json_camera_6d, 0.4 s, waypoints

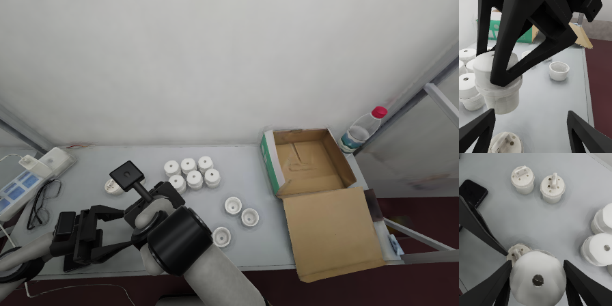R -195 119 438, -58 7 81, 63 -59 50, 46. L -235 176 431, 93 -8 35, 27 81 -52, 65. Camera 579, 3 -54 -84
{"right": {"position": [-0.195, 0.119, 0.438], "rotation": [-0.517, -0.803, -0.296, 0.631, -0.592, 0.501], "gripper": 0.046}, "left": {"position": [-0.235, 0.176, 0.431], "rotation": [0.237, -0.578, -0.781, 0.267, 0.812, -0.519], "gripper": 0.065}}

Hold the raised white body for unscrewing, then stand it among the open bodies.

{"right": {"position": [-0.178, 0.121, 0.426], "rotation": [-0.526, -0.786, -0.324, 0.609, -0.614, 0.501], "gripper": 0.000}, "left": {"position": [-0.216, 0.170, 0.432], "rotation": [0.228, -0.571, -0.788, 0.240, 0.818, -0.523], "gripper": 0.066}}
